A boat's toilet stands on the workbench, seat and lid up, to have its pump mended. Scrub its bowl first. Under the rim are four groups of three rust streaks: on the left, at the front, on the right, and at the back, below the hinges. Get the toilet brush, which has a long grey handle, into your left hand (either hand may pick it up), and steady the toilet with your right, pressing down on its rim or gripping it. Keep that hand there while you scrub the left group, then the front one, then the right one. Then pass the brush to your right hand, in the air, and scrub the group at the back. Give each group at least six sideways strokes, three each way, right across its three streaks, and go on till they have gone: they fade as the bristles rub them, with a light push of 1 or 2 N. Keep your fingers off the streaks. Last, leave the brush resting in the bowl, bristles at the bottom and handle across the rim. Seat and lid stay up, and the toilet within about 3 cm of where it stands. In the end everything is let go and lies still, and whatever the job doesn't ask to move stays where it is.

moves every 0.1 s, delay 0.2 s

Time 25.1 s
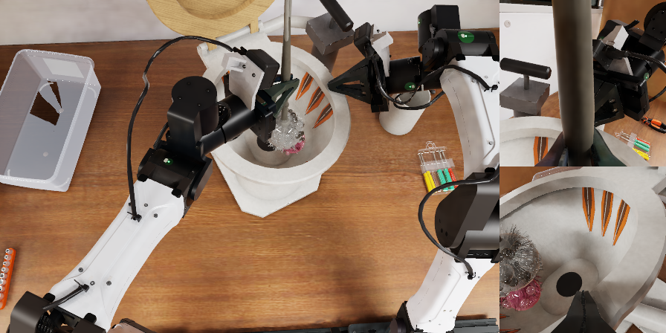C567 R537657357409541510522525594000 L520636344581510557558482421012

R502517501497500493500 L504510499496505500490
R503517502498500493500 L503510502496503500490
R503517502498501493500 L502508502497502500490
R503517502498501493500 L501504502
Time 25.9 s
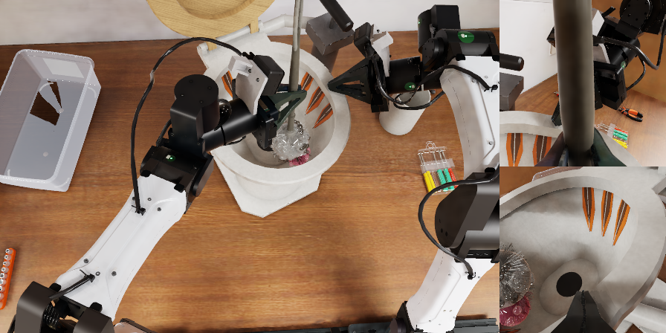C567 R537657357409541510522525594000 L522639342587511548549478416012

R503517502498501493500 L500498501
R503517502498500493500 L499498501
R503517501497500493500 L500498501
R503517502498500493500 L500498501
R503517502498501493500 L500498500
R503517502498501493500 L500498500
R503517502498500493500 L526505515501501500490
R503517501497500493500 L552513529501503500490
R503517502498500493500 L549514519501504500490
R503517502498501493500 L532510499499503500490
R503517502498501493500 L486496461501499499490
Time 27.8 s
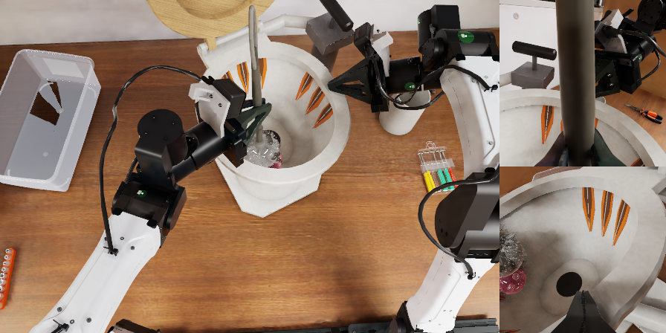C567 R537657357409541510522525594000 L511641337581508559559481422012

R503517502498501493500 L551499553500506499490
R503517502498501493500 L520495513500504498490
R503517502498500493500 L506493470500505499490
R503517501497500493500 L463493443501499498490
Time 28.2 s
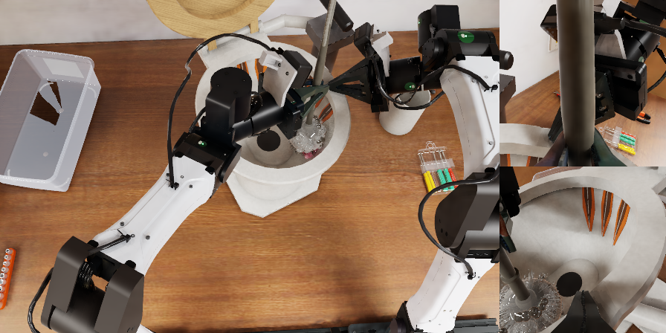C567 R537657357409541510522525594000 L533645349587512548549479415012

R503517502498500493500 L423490433503491498490
R503517502498501493500 L420487460503487497490
R503517502498501493500 L432493494502485498490
R503517502498500493500 L496509495497501500490
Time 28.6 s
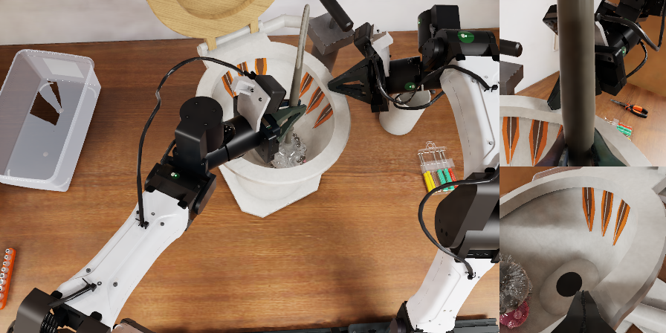C567 R537657357409541510522525594000 L518642337584509554555481418012

R503517501497500493500 L544519482494513502490
R503517502498500493500 L581514504495519502490
R503517502498501493500 L596507536495518501490
R503517502498501493500 L566504545497510500490
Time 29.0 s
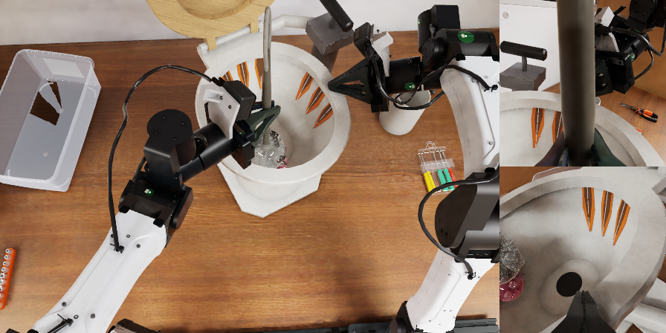C567 R537657357409541510522525594000 L515641336583508556556482419012

R503517502498500493500 L531496536500503499490
R503517501497500493500 L498491481501503498490
R503517502498500493500 L481493441500504499490
R503517502498501493500 L439492440501494498490
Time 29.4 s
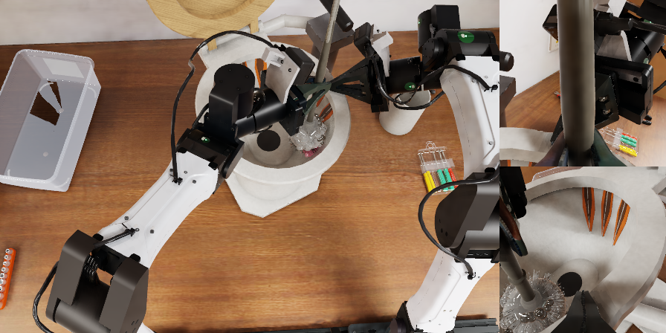C567 R537657357409541510522525594000 L534645350587512547549479415012

R503517502498501493500 L408485459504484497490
R503517502498500493500 L429495481501486498490
R503517501497500493500 L464504493499492499490
R503517502498500493500 L535514492495510501490
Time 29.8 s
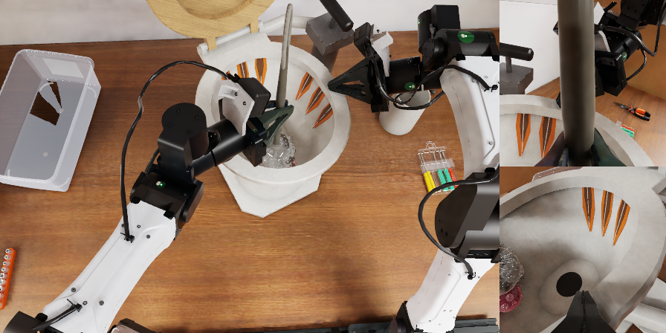C567 R537657357409541510522525594000 L513640337582508557558482420012

R503517502498501493500 L582518491493521502490
R503517502498501493500 L590514522494519502490
R503517502498500493500 L572501552498511500490
R503517501497500493500 L539497534499505499490
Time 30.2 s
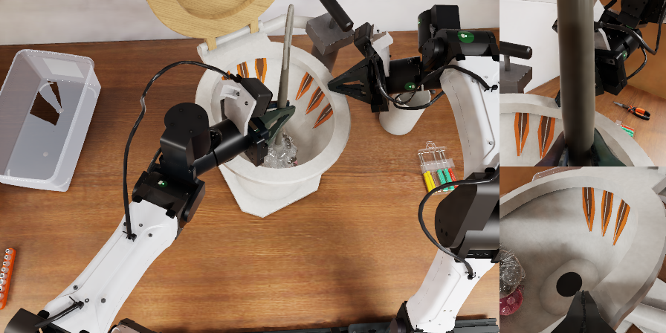C567 R537657357409541510522525594000 L522643338585510551552480417012

R503517502498500493500 L518494503501504499490
R503517502498501493500 L479490456502501498490
R503517502498501493500 L449490428502497498490
R503517502498501493500 L423486446503489498490
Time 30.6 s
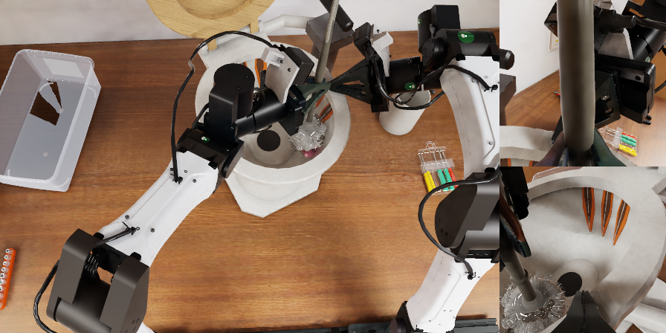C567 R537657357409541510522525594000 L534646351587513547549478416012

R503517501497500493500 L415487483503483498490
R503517501497500493500 L461505494498492499490
R503517502498500493500 L506516485495503501490
R503517502498501493500 L564514494495516501490
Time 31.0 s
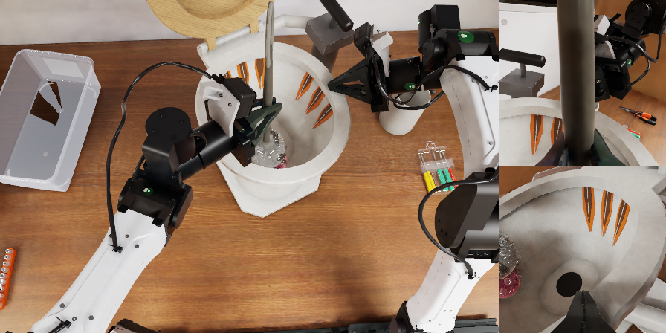C567 R537657357409541510522525594000 L510639337580507560560482422012

R503517502498501493500 L600514512494522502490
R503517502498500493500 L585511538495516501490
R503517501497500493500 L547498552500505499490
R503517502498500493500 L515490524
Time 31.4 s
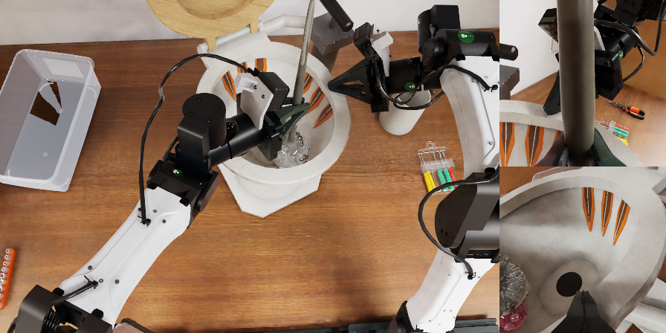C567 R537657357409541510522525594000 L524643339586511550551479417012

R503517502498501493500 L502488497
R503517502498501493500 L481488495501490498490
R503517502498501493500 L463486505500477497490
R503517501497500493500 L451483514500457496490
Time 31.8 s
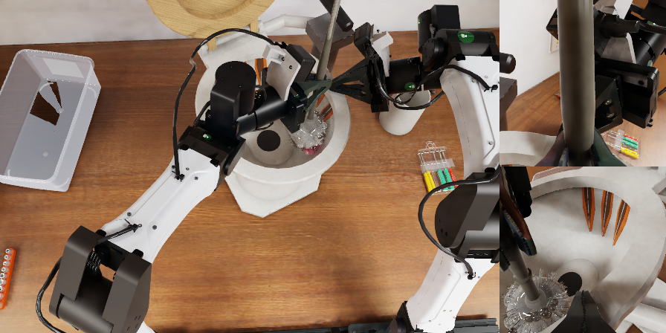C567 R537657357409541510522525594000 L534646352587512547549479415012

R503517501497500493500 L444482522501440495490
R503517502498500493500 L447488521500429494490
R503517502498501493500 L454495515499423494490
R503517502498501493500 L457500507498423494490
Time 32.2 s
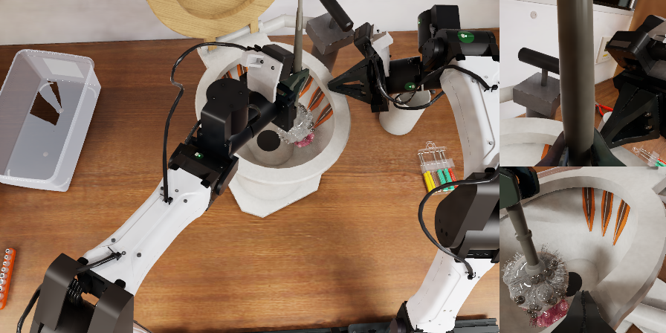C567 R537657357409541510522525594000 L523642355563510577576477440012

R503517502498500493500 L457500504498422494490
R503517501497500493500 L463498499500432495490
R503517502498500493500 L468493492503443495490
R503517502498501493500 L472490490504461496490
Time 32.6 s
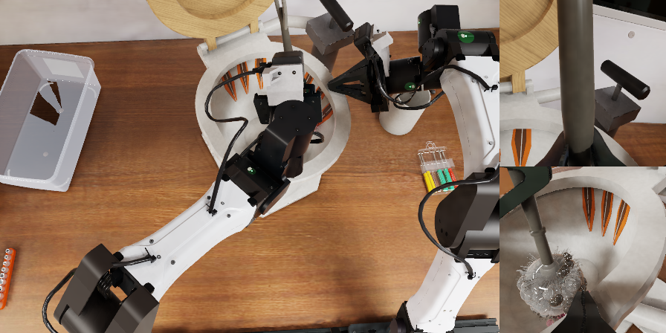C567 R537657357409541510522525594000 L518643359504512599597475499012

R503517502498501493500 L478488490504476496490
R503517502498500493500 L486490491504487497490
R503517501497500493500 L494492492503493498490
R503517502498500493500 L498494493502496499490
